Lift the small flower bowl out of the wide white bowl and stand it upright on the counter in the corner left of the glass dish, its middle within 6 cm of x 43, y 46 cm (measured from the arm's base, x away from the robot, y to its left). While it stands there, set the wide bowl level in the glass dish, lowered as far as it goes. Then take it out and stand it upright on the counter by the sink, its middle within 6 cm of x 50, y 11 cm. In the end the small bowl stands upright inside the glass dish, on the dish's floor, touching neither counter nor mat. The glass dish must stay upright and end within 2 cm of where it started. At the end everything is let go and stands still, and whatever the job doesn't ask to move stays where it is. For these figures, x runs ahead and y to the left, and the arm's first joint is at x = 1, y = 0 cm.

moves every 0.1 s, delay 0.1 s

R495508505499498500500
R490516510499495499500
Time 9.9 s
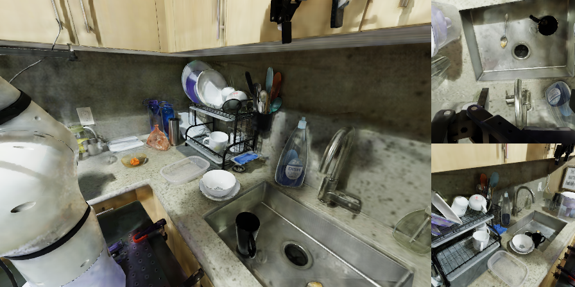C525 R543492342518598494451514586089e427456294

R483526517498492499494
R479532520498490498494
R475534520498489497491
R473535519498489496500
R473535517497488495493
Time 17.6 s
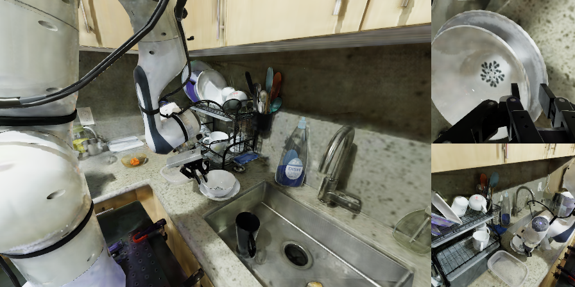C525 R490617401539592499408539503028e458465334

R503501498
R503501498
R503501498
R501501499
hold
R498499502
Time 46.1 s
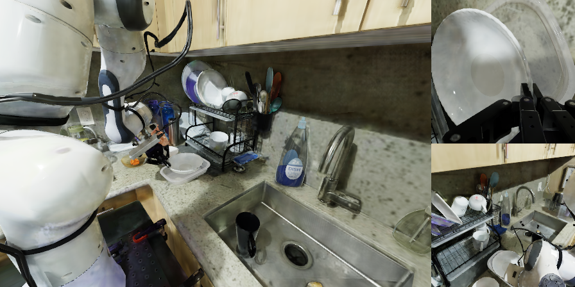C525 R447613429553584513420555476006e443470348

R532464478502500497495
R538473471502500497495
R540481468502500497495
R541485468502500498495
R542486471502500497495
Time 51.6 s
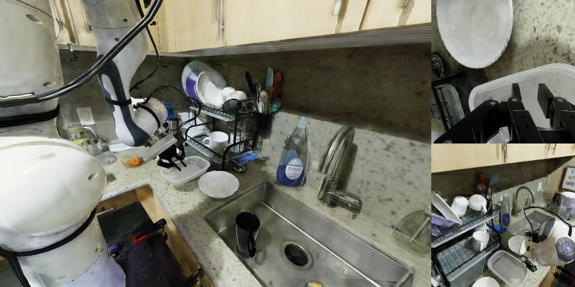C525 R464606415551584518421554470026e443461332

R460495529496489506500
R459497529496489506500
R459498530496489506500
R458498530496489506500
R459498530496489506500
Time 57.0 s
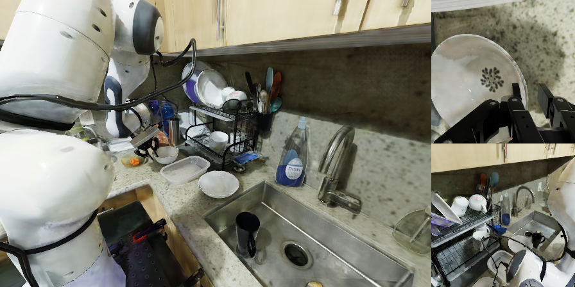C525 R421618452530593523431537438026e444480360

R498505510503501500500
R497504510503500500500
R497504509503500500500
R498504508503500500500
R498504507
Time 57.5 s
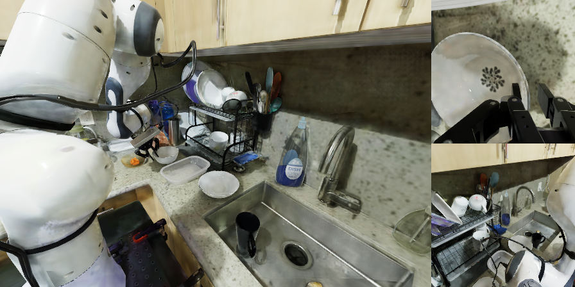C525 R421618453530593523430538439026e444481361

R499503505
R499502503
hold
hold
hold
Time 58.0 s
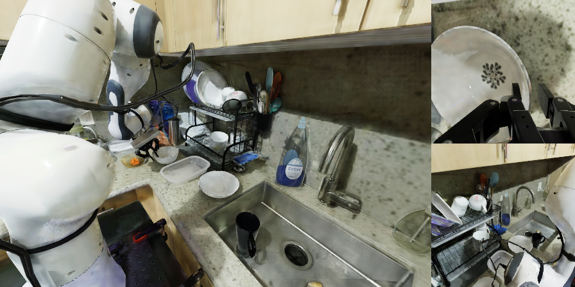C525 R420619454529592525430539440026e443482362

hold
hold
R501499499500500500474
R501499499500500500474
R501499499500500500476
R501499499500500500486
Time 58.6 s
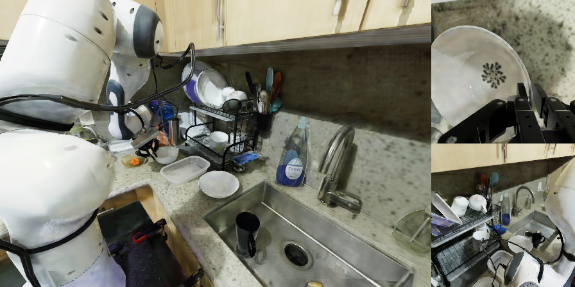C525 R420619454529592525430539440005e443482362

R501499499500500500495
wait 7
R501494498
R501488498
R500473498
R500459498
R502445495500501500496
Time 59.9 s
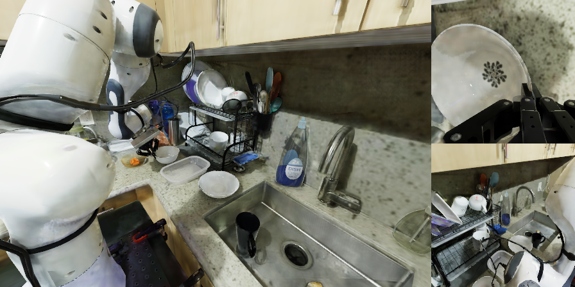C525 R420616455529592525429538441004e443479359

R507436491
R518444481499504498496
R527456472498506497496
R533472464497508497496
R536484461497509498496
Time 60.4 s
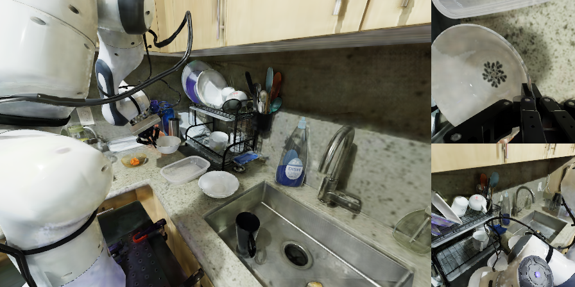C525 R426600452530592525425539447004e443471349

R536490460497510498496
R535491462498511499496
R534491464499512499496
R533490466500512500496
R533491467501512500496
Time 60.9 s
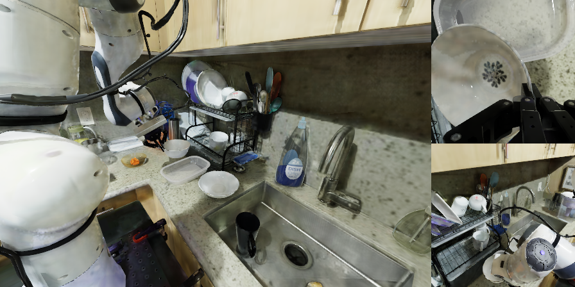C525 R440600439534592517419538456004e443465341

R532493468501512500496
R528504472501510500496
R522514476501509500496
R513524486501506500496
R505527495
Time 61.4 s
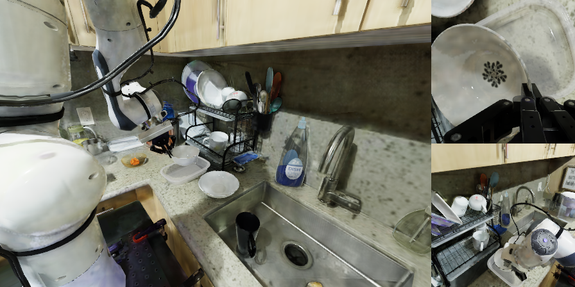C525 R451603428536592513414538467004e444463337

R500527502
R497520506
R496517509
R497514512
R497512513
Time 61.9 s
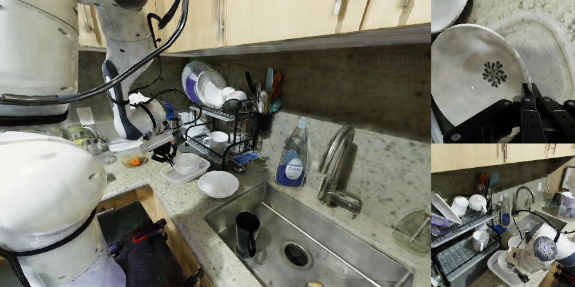C525 R452612425536593512413538469004e446466341

R497511513
R498511512
R498512511
R499512511
R499512510
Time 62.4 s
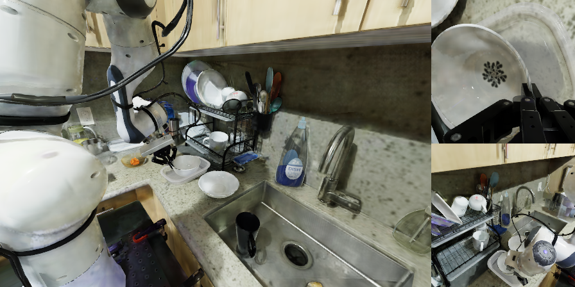C525 R451615426536592513413538469004e447468344

R500509510
R500506509
R501503509
R501502509
R501502509
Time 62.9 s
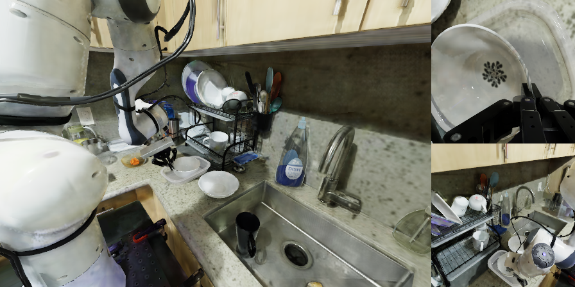C525 R451617426536593512413538469004e448469346

R501502509
R500502508
R499501506
R499501503
hold
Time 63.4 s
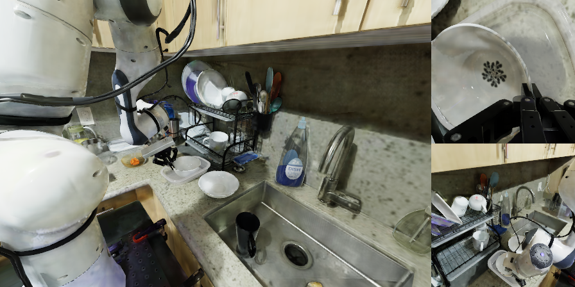C525 R451618428536592513413538469004e448470347

hold
hold
hold
hold
hold
R500499498500500500522
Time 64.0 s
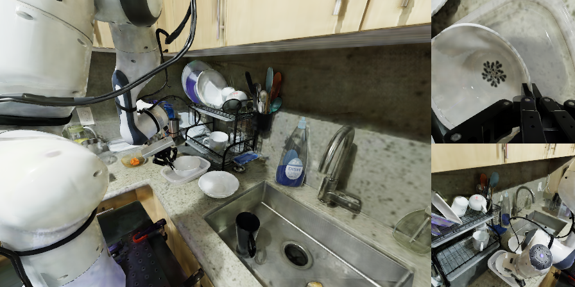C525 R451618429536592513413539469004e448470347

R500497498500500500522
R498494498500500500521
R497490498500500500512
R494480496
R491471495
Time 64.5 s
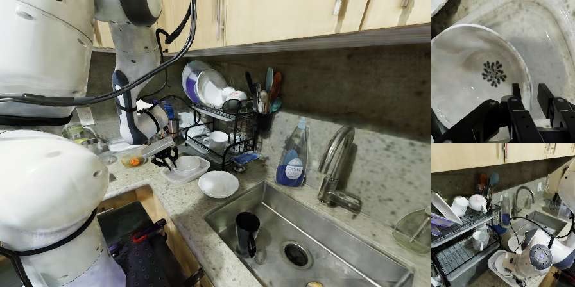C525 R451618429536592513413539469026e447469346

R487457493
R485447489
R485438485
R485434482
R492450483
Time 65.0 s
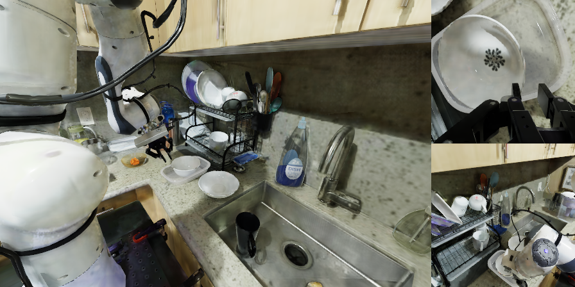C525 R445605430536593513412538470026e443465340

R499467484
R503484485
R504494487
R503497490
R502496492
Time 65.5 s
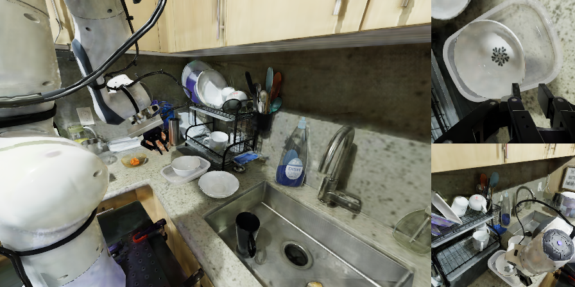C525 R443596427537592513413539470026e438460330

R501495495
R500495497
R499496498
R499498499
R499500501
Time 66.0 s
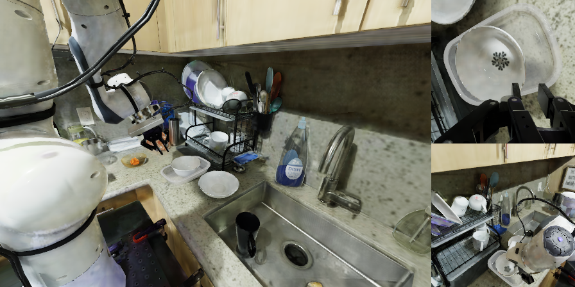C525 R444594425537592513414539469026e437459328

R499501502
R499502502
R499502502
R499502502
R499502502
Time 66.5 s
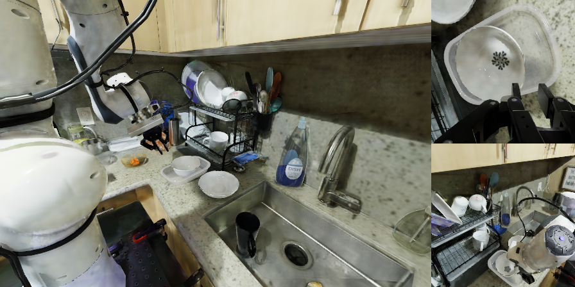C525 R444594425537592513413539469026e437459328

R499502501
R499502501
R499502501
R499502501
R499502501
R500502501
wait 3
R500499502
